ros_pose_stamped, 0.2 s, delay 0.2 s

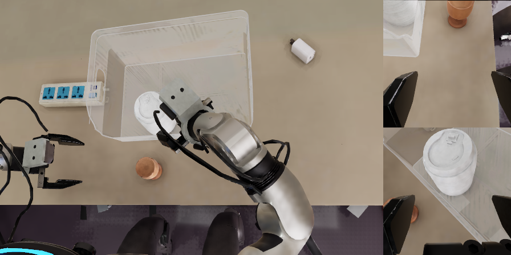R 319 -10 117, 26 68 -69, 78 -57 -26, 81. L 220 207 96, 11 -70 -71, -99 -16 1, 81. Camera 155 -194 705, 24 24 -94, 11 -97 -22
right_pose: {position: {x: 0.3189, y: -0.0099, z: 0.1168}, orientation: {x: -0.841, y: -0.369, z: -0.280, w: 0.281}}
right_gripper: {position: 0.0811}
left_pose: {position: {x: 0.2197, y: 0.2074, z: 0.0957}, orientation: {x: 0.707, y: -0.595, z: 0.287, w: 0.252}}
left_gripper: {position: 0.0806}

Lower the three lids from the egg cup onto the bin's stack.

right_pose: {position: {x: 0.2824, y: -0.0523, z: 0.1292}, orientation: {x: -0.750, y: -0.412, z: -0.451, w: 0.255}}
right_gripper: {position: 0.0818}
left_pose: {position: {x: 0.2197, y: 0.2073, z: 0.0957}, orientation: {x: 0.707, y: -0.596, z: 0.287, w: 0.253}}
left_gripper: {position: 0.0818}
